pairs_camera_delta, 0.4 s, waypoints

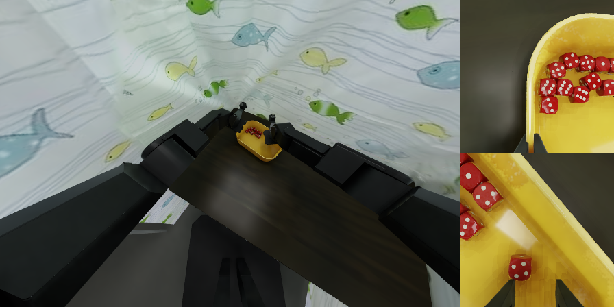R 213 -69 698, 0 16 99, 99 -11 2, 27. L 62 -141 714, 49 13 86, 73 49 -48, 3. Base. Camera 598, 0 -50 -87

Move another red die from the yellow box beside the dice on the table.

R: position x=+0 y=+0 z=-4 rotation rx=+2.4 ry=+0.0 rz=+2.9 grip=+1 | L: grip=-3 | base forward=+0 left=+0 turn_left=+0.0
